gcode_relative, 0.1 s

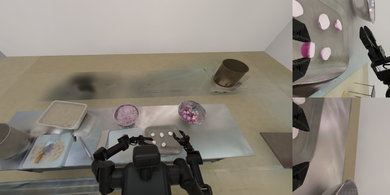R 423 -371 116, 90 24 -37, 26 -97 0, 65. L 330 -97 67, -2 -92 -40, -100 4 -4, 31. Camera -40 3 1346, 62 -3 -78, -5 -100 1

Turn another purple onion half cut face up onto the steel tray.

T1 G91 G1 X0.0 Y0.0 Z0.0 A0.0 B0.0 C0.0 S65.7
T2 G91 G1 X-1.4 Y-6.2 Z-8.3 A-0.7 B0.1 C0.2 S0.0
